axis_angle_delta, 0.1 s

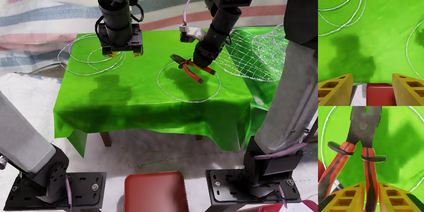R 356 -147 78, 6 22 -97, 84 -54 -7, 16. L 320 86 147, 39 2 -92, 8 -100 1, 47. Camera -136 12 473, 63 -4 -78, -3 -100 3

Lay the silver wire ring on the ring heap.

right position: 1.1 -1.4 3.0; rotation: -0.06 -0.60 -0.80 6.8; gripper: 0.0
left position: 0.8 -2.2 -2.2; rotation: 0.11 -0.05 0.99 3.6; gripper: 4.6
